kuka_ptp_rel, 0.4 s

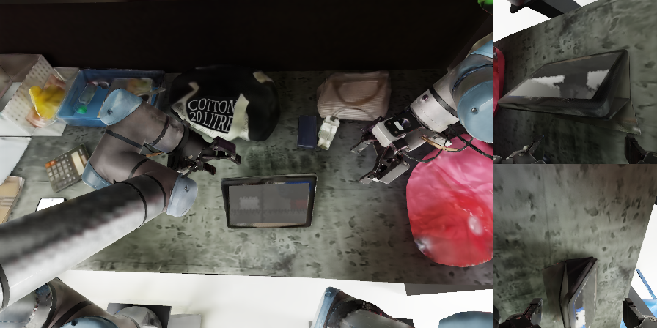R joints 66 -96 113 -85 -69 245, 392 -225 213, -17 47 -86, -98 0 20, 87. L joints 66 -87 132 -155 -125 -31, 417 93 144, 2 -63 -78, -3 77 -63, 87. Camera 85 14 774, 48 4 -88, 5 -100 -2

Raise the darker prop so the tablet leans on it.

R: PTP_REL {A1 0.00, A2 0.00, A3 -0.07, A4 0.00, A5 0.00, A6 0.00}
R: GRIP(87.4)
L: PTP_REL {A1 2.03, A2 -4.86, A3 -2.37, A4 10.77, A5 3.37, A6 3.32}
